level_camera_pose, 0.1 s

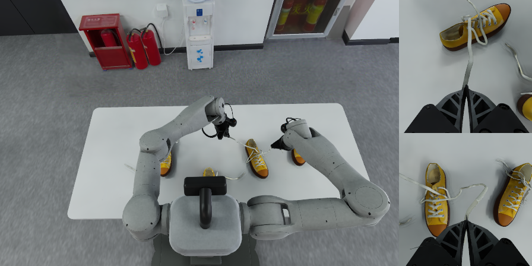R 380 1055 506, 4 97 25, 98 -9 20, 3. L 128 1107 596, 35 93 -8, -22 -1 -98, 3. Camera 1268, -2 87 49, 100 2 0
R595764377504597525598491520003 L532777399535593492478499402003

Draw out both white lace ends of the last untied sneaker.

R598763377502596529597491522000 L531776400535593492478500402000
